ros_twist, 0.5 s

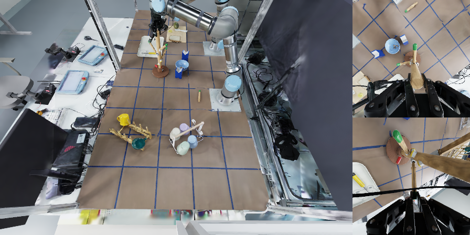R 671 -45 279, 46 43 -78, 6 86 51, 14. L 591 33 382, 0 1 -100, 64 77 1, 35. Camera 447 1137 1015, -2 -49 -87, -100 -1 3

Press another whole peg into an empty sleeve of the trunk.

right_twist: {linear: {x: -0.011, y: 0.009, z: -0.014}, angular: {x: 0.00, y: 0.00, z: 0.00}}
right_gripper: {position: 0.000}
left_twist: {linear: {x: 0.000, y: 0.000, z: 0.000}, angular: {x: 0.00, y: 0.00, z: 0.00}}
left_gripper: {position: 0.000}
